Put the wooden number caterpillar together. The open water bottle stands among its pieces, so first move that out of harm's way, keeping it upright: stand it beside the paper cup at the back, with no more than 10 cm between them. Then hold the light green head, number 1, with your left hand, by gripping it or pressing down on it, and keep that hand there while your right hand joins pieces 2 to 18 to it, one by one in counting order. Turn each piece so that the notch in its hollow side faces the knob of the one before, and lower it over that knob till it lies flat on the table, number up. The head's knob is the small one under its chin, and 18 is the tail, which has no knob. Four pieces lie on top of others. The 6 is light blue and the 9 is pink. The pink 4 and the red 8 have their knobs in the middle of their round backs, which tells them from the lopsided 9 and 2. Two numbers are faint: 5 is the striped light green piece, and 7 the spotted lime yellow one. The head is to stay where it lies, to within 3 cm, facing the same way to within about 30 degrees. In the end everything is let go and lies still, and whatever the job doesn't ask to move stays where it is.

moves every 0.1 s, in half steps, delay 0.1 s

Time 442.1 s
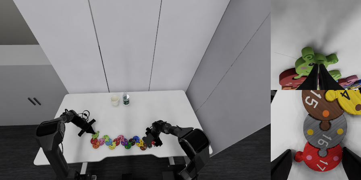C546 R533718329492600495441499580068 L426716344552584484565473571000

R501460505512508507500 L498508496
R506472506508516507500 L496508495
R513480505502530504500 L496506495
R519482504500540504500 L498506496
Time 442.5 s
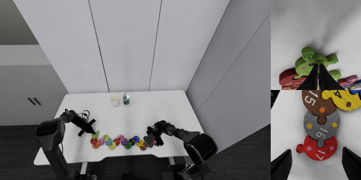C546 R533713329489599501442493581068 L426716344552584484565473571000

R519480507500548504500 L498508496
R522480506501550505500 L496508495
R522480506501552505500 L496508495
R522482506499552506500 L498508496
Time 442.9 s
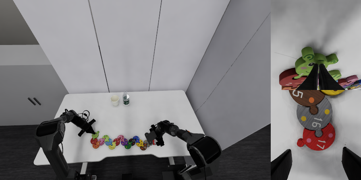C546 R536711330487599504466492594068 L426716344552584484565473571000

R522482506499552506500 L498508496
R525484505499552506500 L496508495
R525484505500552504500 L496508495
R525486505498552503500 L498508496
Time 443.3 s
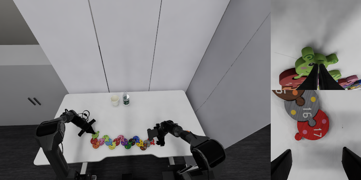C546 R540709331486599507494492600068 L426716344552584484565473571000

R525488505497552505500 L496506495
R527490505497550505500 L496508495
R527490505495550504500 L498508496
R526490504495550504500 L498508496
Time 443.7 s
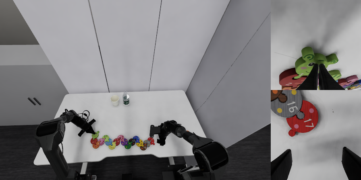C546 R544708333485598509522494597068 L426716344552584484565473571000

R526490504495550504500 L496508495
R526492504495550504500 L496506495
R527494502495550504500 L496508495
R527494502495552504500 L496508495
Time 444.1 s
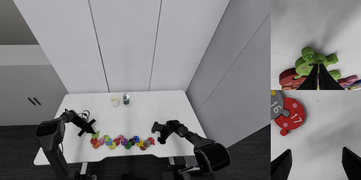C546 R548708334485598510548498587068 L426716344552584484565473571000

R527494502496552502500 L498508496
R527492505496550502500 L498508496
R528492503496550502500 L498508496
R528494503495550504500 L496508495
